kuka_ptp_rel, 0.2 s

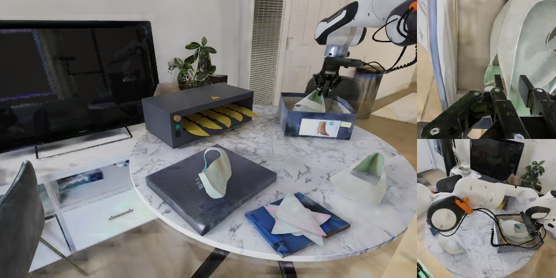R joints -29 69 -25 -43 31 110 -3, 627 -493 139, 5 7 -100, 73 68 9, 26. Camera 144 627 445, 69 -56 -45, -64 -77 -2

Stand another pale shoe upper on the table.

PTP_REL {A1 -0.48, A2 0.76, A3 0.32, A4 1.30, A5 -0.01, A6 -0.42, A7 -0.01}
GRIP(26.0)
